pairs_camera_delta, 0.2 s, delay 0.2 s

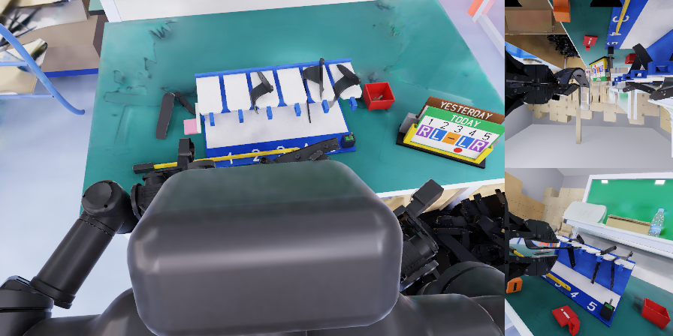R 142 -15 726, -52 -67 53, 32 43 85, 25. L 47 14 697, 99 -9 6, 0 -49 -87, 3. Camera 775, 0 -50 -87

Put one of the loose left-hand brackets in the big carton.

R: position x=-8 y=-12 z=+7 rotation rx=+0.3 ry=-0.2 rz=+0.3 grip=+1 | L: rotation rx=+0.0 ry=+0.1 rz=+0.0 grip=-3
